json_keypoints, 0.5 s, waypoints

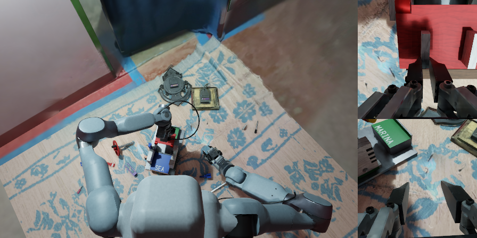R 356 -181 207, 62 38 -68, 64 -75 17, 41. L 447 36 193, -3 -10 -99, 22 97 -10, 9. Camera 48 -24 1555, 35 0 -94, 0 -100 0
{"right": {"points": [281.2, -226.7, 288.6, 336.4, -158.5, 201.2, 375.9, -204.4, 212.0]}, "left": {"points": [450.1, 48.3, 312.4, 450.0, 50.5, 191.6, 443.7, 22.4, 194.5]}}

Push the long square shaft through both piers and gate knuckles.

{"right": {"points": [277.6, -293.4, 275.9, 314.0, -224.5, 179.4, 363.8, -259.4, 193.5]}, "left": {"points": [443.4, 50.3, 296.0, 441.9, 48.0, 175.6, 437.5, 28.6, 177.7]}}
